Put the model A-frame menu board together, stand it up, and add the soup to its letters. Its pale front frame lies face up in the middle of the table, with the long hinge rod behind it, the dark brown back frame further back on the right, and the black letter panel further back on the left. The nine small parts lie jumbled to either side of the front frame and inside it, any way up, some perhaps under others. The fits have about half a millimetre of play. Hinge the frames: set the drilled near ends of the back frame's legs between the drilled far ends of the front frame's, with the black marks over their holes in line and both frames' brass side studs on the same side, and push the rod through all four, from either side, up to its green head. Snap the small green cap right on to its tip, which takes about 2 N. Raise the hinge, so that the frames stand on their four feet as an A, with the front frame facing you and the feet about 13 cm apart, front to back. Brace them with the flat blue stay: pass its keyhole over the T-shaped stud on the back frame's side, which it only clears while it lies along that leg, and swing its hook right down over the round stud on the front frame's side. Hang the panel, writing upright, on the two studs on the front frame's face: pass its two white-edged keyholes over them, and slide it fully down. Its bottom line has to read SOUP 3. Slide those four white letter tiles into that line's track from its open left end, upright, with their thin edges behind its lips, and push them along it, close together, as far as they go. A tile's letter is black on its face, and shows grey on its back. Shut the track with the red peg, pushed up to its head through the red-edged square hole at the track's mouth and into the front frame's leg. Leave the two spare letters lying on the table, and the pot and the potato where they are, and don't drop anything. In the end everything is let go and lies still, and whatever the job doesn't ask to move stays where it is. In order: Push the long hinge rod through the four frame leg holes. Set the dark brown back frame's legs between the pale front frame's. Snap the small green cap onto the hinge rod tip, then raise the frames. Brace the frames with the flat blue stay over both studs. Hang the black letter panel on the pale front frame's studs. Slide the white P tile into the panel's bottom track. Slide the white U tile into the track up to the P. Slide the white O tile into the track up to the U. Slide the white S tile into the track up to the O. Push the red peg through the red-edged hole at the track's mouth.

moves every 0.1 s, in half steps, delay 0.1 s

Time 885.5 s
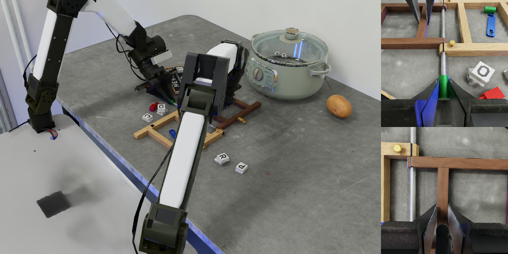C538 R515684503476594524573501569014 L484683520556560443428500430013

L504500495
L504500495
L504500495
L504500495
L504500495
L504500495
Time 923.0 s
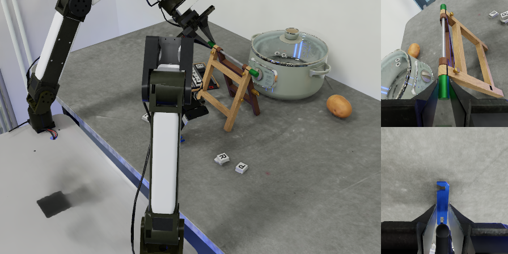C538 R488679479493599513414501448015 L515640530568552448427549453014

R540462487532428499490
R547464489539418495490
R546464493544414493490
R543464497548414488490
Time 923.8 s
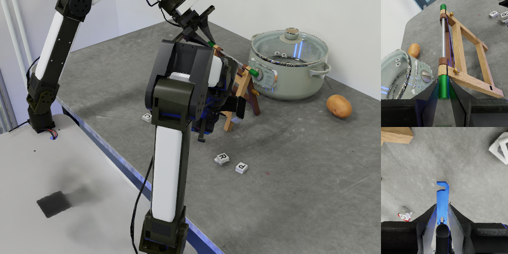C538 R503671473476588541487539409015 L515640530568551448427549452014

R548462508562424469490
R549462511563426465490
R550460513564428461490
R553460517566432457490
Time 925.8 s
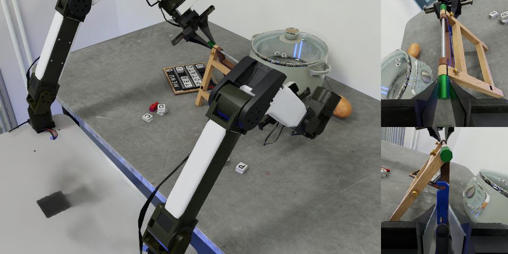C538 R547656489451515586581470551015 L515640530568551448427549452014

R492482520
R499486510
R502484507
R503484503
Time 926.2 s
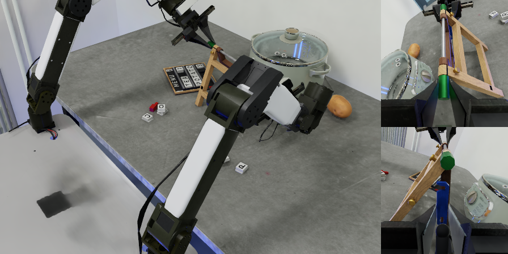C538 R544655492450515585580469552015 L515640530568551448427549452014

R504484501
R504486501
R504486501
R504484501
R502488501
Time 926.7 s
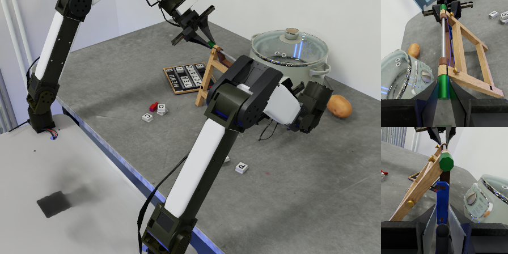C538 R545655493450515586580469552015 L515640530568551448427549452014

R501490498
R501492498
R501494498
hold
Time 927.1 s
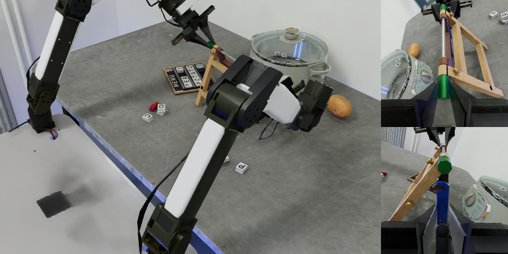C538 R545654493450514586580468551015 L515640530568551448427549452014

hold
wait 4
R500498500
R502498501
hold
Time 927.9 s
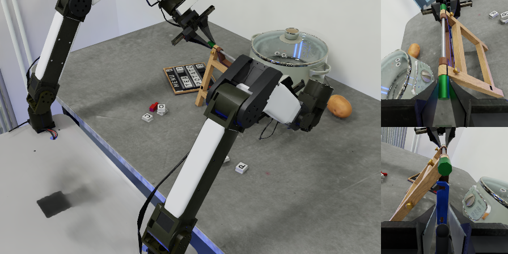C538 R545653493450514585579468552015 L515640531569551448427549453014

R500498500501500498490
hold
hold
hold
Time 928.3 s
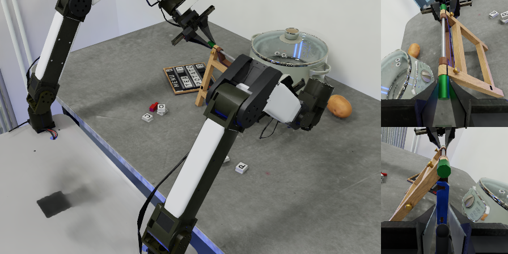C538 R545653493450514585579467552015 L515640531569552448427549453014

hold
R502502501498502499490
hold
hold
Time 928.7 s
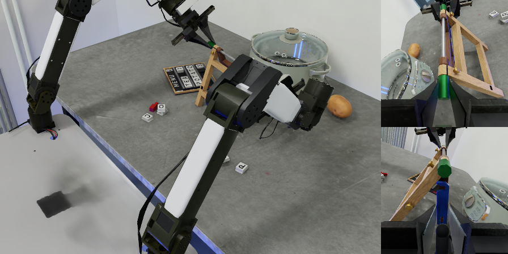C538 R545653493450514585579467552015 L515640531569552449427549453014

hold
hold
hold
hold
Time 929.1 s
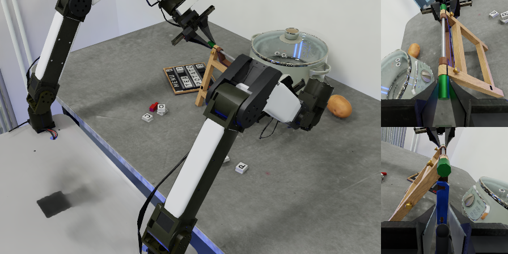C538 R545653493451515586579467551015 L515640531569552449427549453014

hold
R499500502
R499500504
R498500506
R498500508
R495500509
R493502508
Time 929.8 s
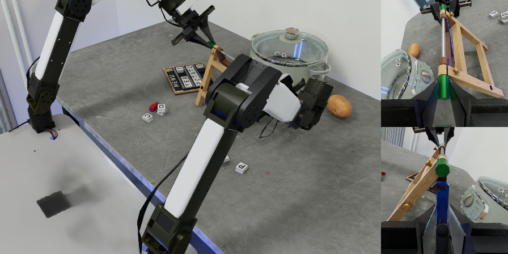C538 R545653494451515586580467551015 L515640531569552449427549453014

R496502507
R496504505
R496504505
R494504505
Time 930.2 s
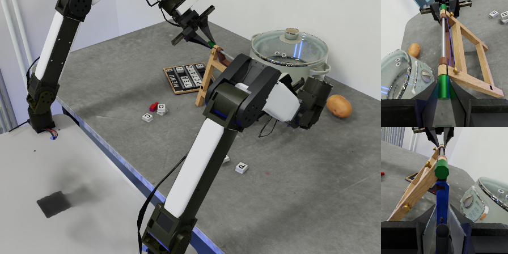C538 R545653494452515586580467551015 L515640531569552449427549453014

R494504505
R494504505
R495502503
R495502503
R495502503
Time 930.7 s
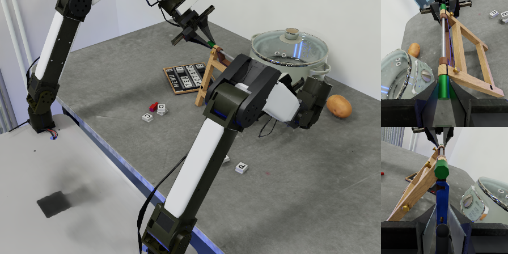C538 R545653494452515586580467550015 L515640531569552449427549452014

R495502503
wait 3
R501502496
R502502492
R505502489
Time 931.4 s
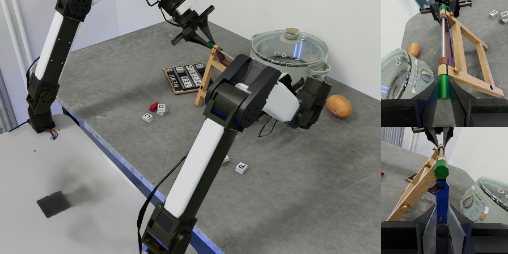C538 R545653495451515586580467551015 L515640531569552449427549452014

R509500486
R513498485
R513498485
R512496487
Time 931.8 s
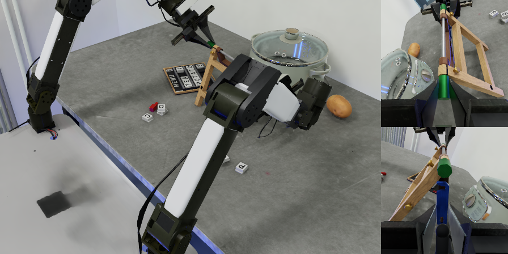C538 R544654494450515585579468552015 L515640531569552449427549452014

R512496489
R511496491
R511494491
R511494491
R509496492
